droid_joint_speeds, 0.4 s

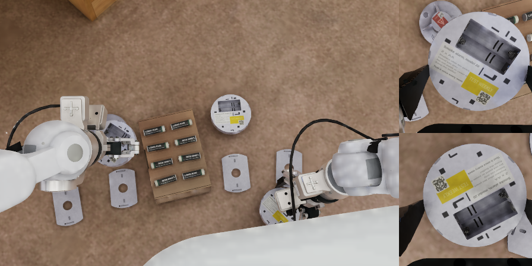R joints -9 42 -85 85 19 -11 -21, 253 -178 30, -4 34 -94, 99 11 0, 96. L joints -6 -38 78 -101 -113 19 -36, 421 166 164, 25 -19 -95, -23 -96 13, 96. Camera 102 37 1192, 30 -5 -95, -16 -99 0

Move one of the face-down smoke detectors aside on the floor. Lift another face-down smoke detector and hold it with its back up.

[0.03, -0.07, 0.00, 0.06, -0.01, 0.01, -0.03, 0.00, 0.05, -0.06, -0.05, -0.13, -0.11, -0.18, -0.18, 0.44]
